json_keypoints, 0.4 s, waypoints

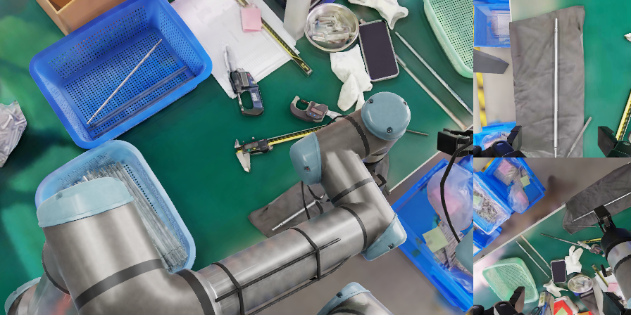R 371 -363 432, 50 -2 -87, 2 100 -1, 88. L 408 -228 126, 0 1 -100, 85 52 1, 87. Camera 73 17 1257, 31 -1 -95, -3 -100 0
{"right": {"points": [311.5, -361.3, 536.1, 370.5, -416.9, 432.6, 372.2, -309.3, 431.6]}, "left": {"points": [407.3, -228.5, 246.3, 453.5, -199.9, 126.6, 361.9, -255.7, 126.0]}}

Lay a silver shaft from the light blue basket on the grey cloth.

{"left": {"points": [407.3, -228.8, 252.7, 453.8, -200.2, 133.1, 361.9, -256.0, 132.3]}}
